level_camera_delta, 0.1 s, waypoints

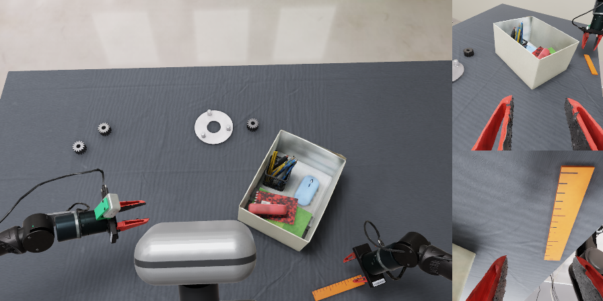R 351 1131 152, -34 94 -9, 32 2 -95, 53. L -217 922 264, 89 34 29, 35 -11 -93, 39. Camera 1208, 0 90 43, 100 0 0

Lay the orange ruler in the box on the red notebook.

R512511470498501499499 L501500500501500500501
